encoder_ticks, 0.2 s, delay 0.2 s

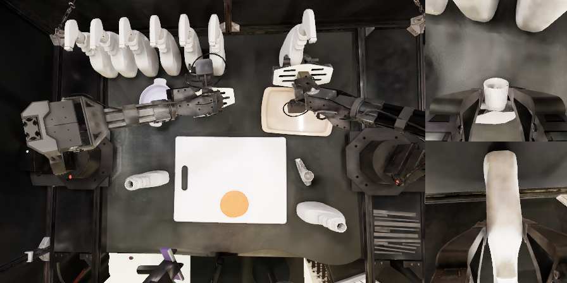R joints -30 2 38 -62 43 -74, 298 -199 102, 71 3 -71, -3 100 1, 38. L joints 16 28 1 20 64 -93, 188 59 27, 27 10 -96, 18 -98 -6, 30. Camera 2 -16 856, 7 7 -100, 1 -100 -7
1711,2074,2481,1337,2535,1207,38,2232,2370,2061,2276,2771,992,30

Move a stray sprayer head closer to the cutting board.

1712,2091,2483,1328,2531,1219,0,2236,2376,2060,2280,2763,982,0
